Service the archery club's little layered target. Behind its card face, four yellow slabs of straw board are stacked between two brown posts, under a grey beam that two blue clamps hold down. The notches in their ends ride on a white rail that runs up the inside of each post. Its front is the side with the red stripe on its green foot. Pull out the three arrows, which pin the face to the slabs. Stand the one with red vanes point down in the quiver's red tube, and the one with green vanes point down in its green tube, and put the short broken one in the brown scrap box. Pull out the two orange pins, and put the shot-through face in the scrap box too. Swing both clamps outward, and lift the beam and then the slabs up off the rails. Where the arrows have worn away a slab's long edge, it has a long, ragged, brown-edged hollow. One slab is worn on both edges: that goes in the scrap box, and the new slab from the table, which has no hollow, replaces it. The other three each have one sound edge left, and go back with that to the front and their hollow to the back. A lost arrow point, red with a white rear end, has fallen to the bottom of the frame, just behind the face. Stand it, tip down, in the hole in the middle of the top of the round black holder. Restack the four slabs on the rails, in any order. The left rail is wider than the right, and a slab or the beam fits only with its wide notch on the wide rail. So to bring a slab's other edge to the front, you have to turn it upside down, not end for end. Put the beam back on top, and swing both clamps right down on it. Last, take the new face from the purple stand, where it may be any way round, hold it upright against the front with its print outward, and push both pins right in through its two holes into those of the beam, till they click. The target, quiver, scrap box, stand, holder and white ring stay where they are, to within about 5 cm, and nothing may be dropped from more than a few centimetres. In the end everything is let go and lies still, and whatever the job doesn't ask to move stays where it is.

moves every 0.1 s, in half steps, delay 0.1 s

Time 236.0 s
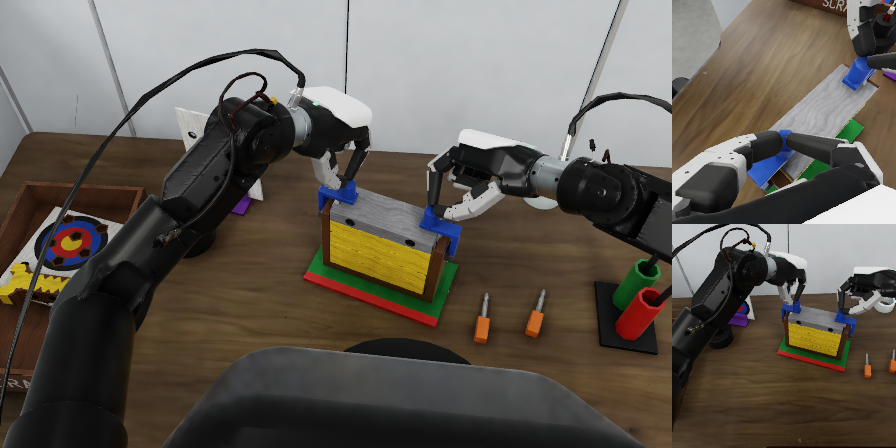C552 R533649378430566473461497592003e610606315 L503651394516598487564500577002e441631333

R498466500 L470456532506496500520
R500478500 L451468551510492497506
R502490500 L445484553510490497500
R502494498 L437496550506488500500
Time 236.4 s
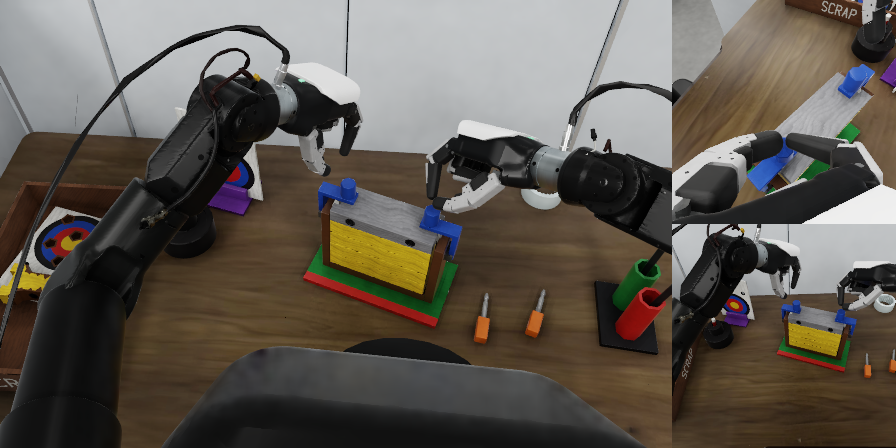C552 R533645378430566473461497592003e609604315 L499644398517598490563497578029e439627334

R502496500e500484500 L435502548506488500500e468484496
R502496500e500482500 L433504550508488500500e468486496
R502494502 L427506549508488500500
R502494502 L429508546508488500500
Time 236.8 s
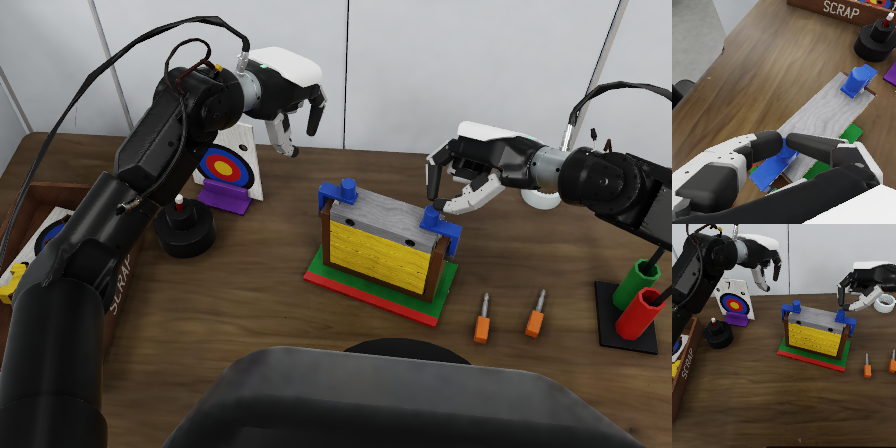C552 R533645378430566472461498592003e609602315 L486644408519598497556492582030e434624333

L429508546508488500500
L427510545508488500500
L424508543508488500500
L422510541508488500500
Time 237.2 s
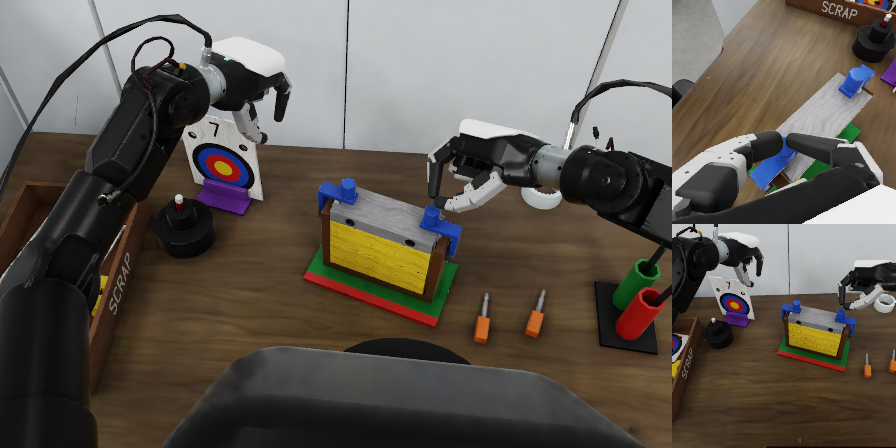C552 R533645378430566472461497592003e609602315 L474646417520598503551487585030e430623332

L422510539508486500500
Re496486502 L422508537508486500500
Re496484502 L428508532508488500500
L449506523506492500500
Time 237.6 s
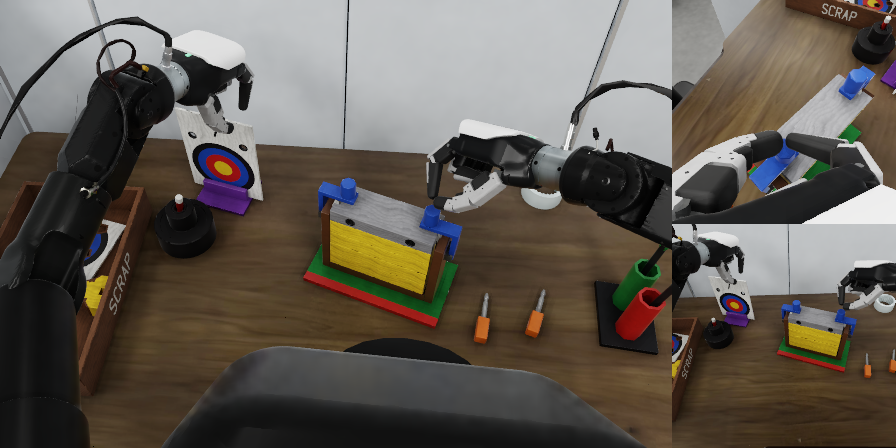C552 R533645378430565472461497592003e609601315 L461647424521597510544481588030e427622332

L459504519504492500500
L463504516504492502500
L463504516506494502500
L469502514506494500500
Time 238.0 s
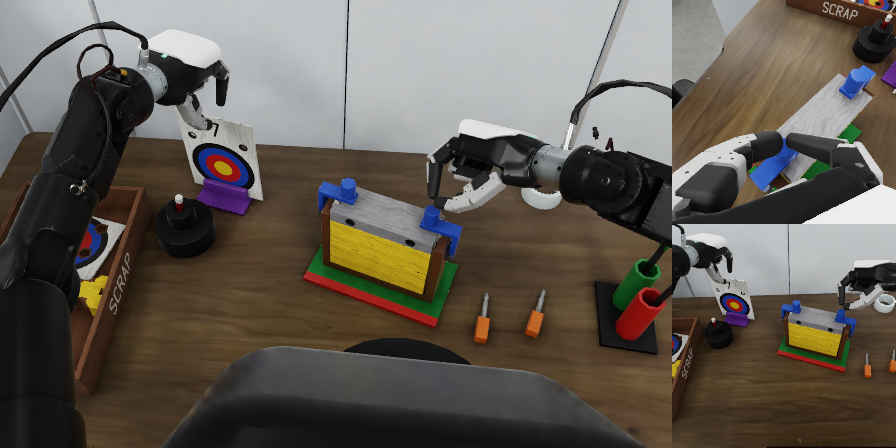C552 R533645378430566472461497592003e609600315 L453648427521597514540478589030e426621331

L473502512504496500500e490488499
L479502509502496500500e492486500
L476504507
L482500507502496502500
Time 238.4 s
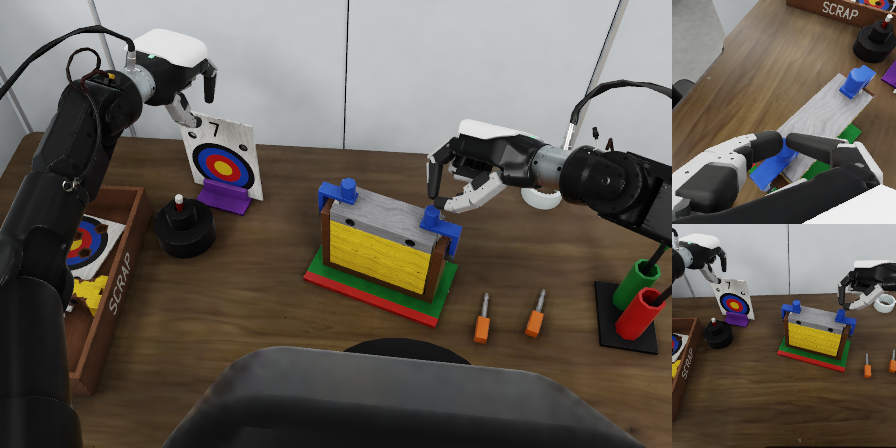C552 R533645378430566472461497592003e609600315 L449649429521596517537476590030e425620331

L484498507
L486498507504498500500
Re498488502 L488498505
Re496490502 L494498502
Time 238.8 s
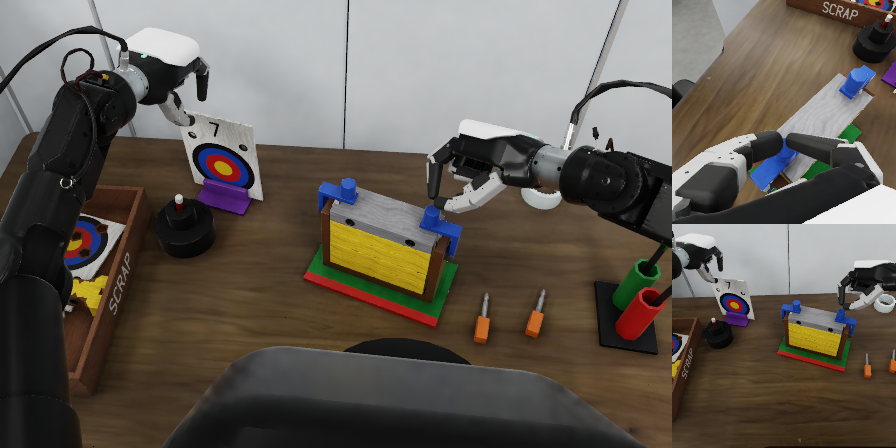C552 R533645378430565472461497592003e609599315 L447649430521596519535475590030e425620331

hold
hold
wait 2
L498512502
L498524502
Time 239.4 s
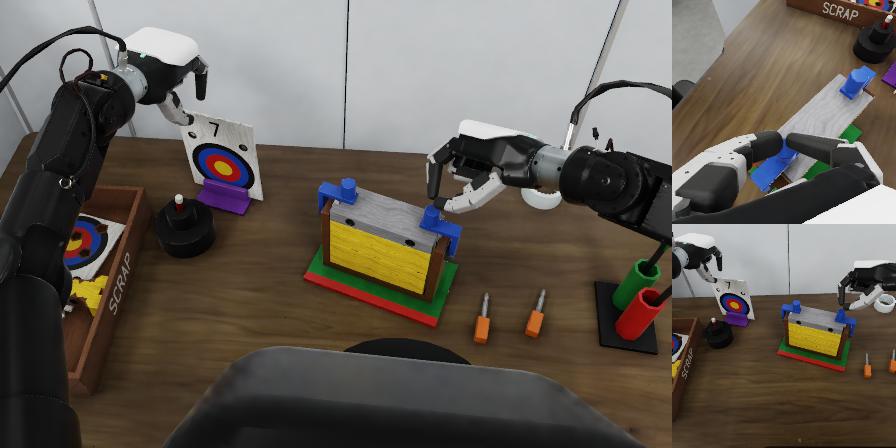C552 R533645378430566472461497592003e608598315 L446649430521596519535474590030e425620331

L500528502
L502528500
L506520498
L504518498
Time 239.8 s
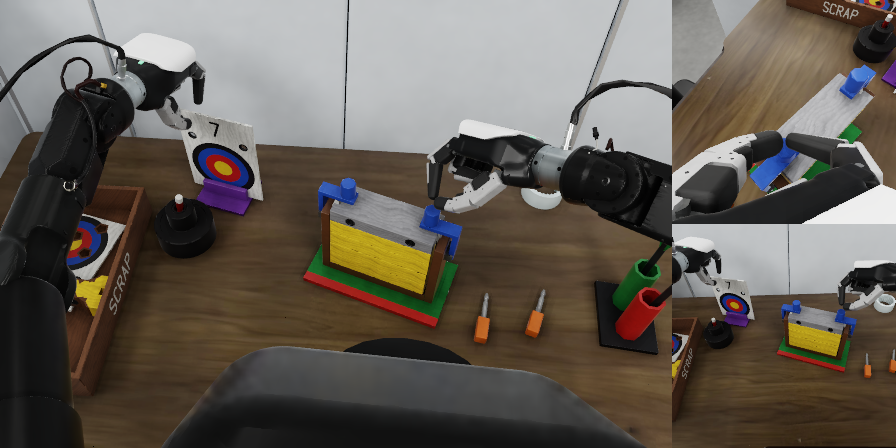C552 R533645378430566472461497592003e608598315 L445652431520596520535474590030e426621331

L502518500
L504520500
L504522498
L504516498
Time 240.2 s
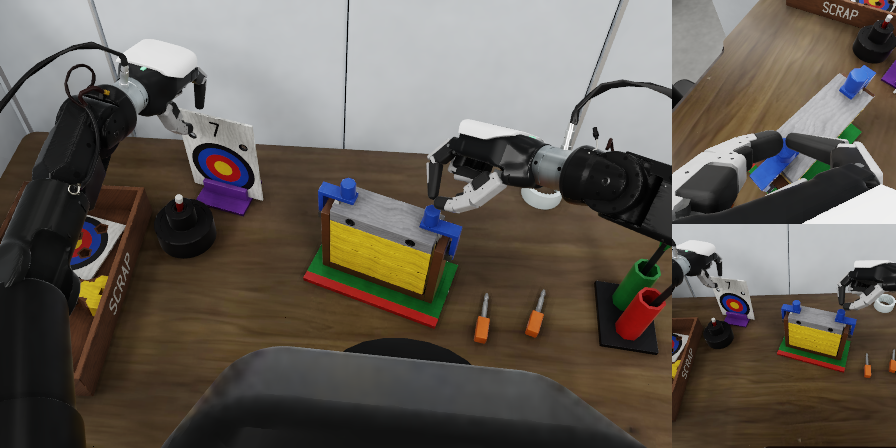C552 R533645378430566472461497592003e608598315 L445655431520596520535474590030e426621331

L502510498e498494500
L502504500e498492502
L498504500
hold
